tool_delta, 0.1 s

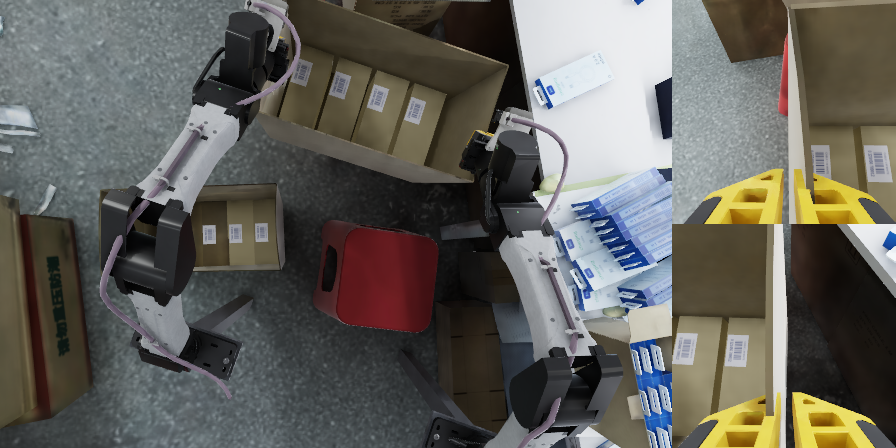R 318 779 219, 13 67 73, 97 7 -24, 5. L -96 753 396, 17 62 76, 96 8 -28, 4. Camera 848, 4 100 6, 100 -4 0

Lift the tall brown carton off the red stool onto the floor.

R485500526498503503495 L486502526499504498496
